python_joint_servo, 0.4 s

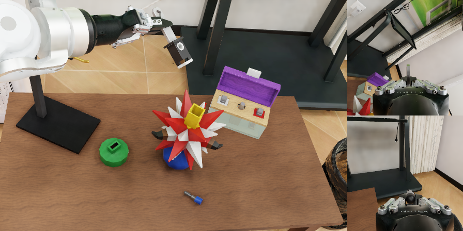R joints -103 54 49 120 50 -19 29, 426 -505 440, 83 -38 -41, -40 -92 4, 20. L joints 12 -25 22 -106 -136 34 -6, 548 66 683, 47 -85 -26, -33 -44 84, 7. Camera 3 199 1130, 58 -21 -79, -13 -98 16
right.servo_j([-1.801, 0.940, 0.854, 2.097, 0.866, -0.339, 0.498])
right.gripper.move(0.020)
left.servo_j([0.209, -0.439, 0.381, -1.841, -2.371, 0.588, -0.111])
left.gripper.move(0.007)

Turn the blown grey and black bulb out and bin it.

right.servo_j([-1.723, 0.908, 0.925, 2.018, 1.016, -0.495, 0.528])
right.gripper.move(0.000)
left.gripper.move(0.000)
